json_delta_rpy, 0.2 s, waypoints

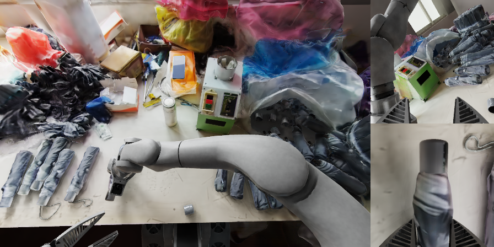R 409 294 57, 7 43 -90, 14 89 43, 44. L 222 224 265, 62 -76 -20, -72 -45 -52, 59. Camera 242 16 798, 48 -2 -88, -2 -100 1

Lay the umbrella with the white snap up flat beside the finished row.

{"right": {"position": {"x": -5.0, "y": 3.6, "z": -7.1}, "rotation": {"roll": 0.2, "pitch": 0.6, "yaw": 0.2}, "grip": 0.00}, "left": {"position": {"x": -2.3, "y": -0.5, "z": -4.1}, "rotation": {"roll": -2.0, "pitch": 3.0, "yaw": 0.4}, "grip": 0.50}}
